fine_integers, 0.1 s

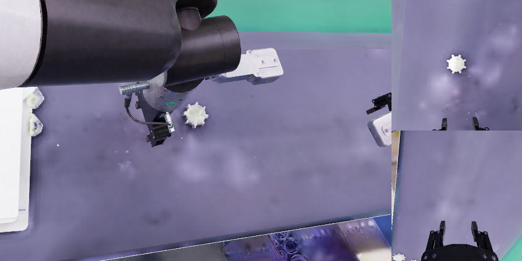R 286 -369 100, 0 0 -100, 95 30 0, 50. L 329 60 82, 0 0 -100, -99 -17 0, 49. Camera 166 185 697, 21 -30 -93, -15 -95 28
28552,-36939,9982,-18590,-25284,17,4969,32936,6019,8230,24002,-20195,20,4890

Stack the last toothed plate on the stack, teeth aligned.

28539,-36919,9979,-18589,-25285,10,4884,33206,6154,8338,24038,-20335,73,4900
